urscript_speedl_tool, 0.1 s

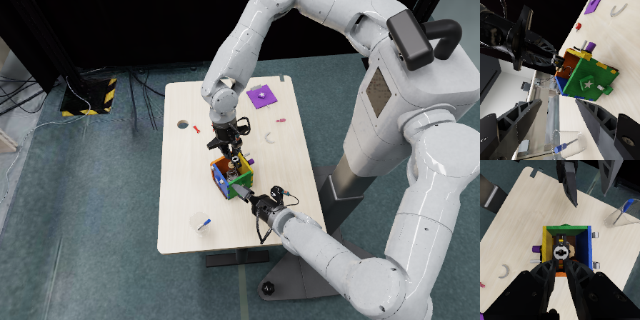R -33 904 550, 13 97 -21, -86 1 -52, 16. L -6 911 416, -66 34 67, 47 88 2, 59. Camera 1071, 0 86 50, 100 0 0

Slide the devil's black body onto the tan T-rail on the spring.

speedl(in_tool([-0.006, 0.018, -0.003, 0.00, 0.00, 0.00]), a=5) # right
rq_move(255) # right
speedl(in_tool([0.000, 0.000, 0.000, 0.00, 0.00, 0.00]), a=5) # left
rq_move(60) # left
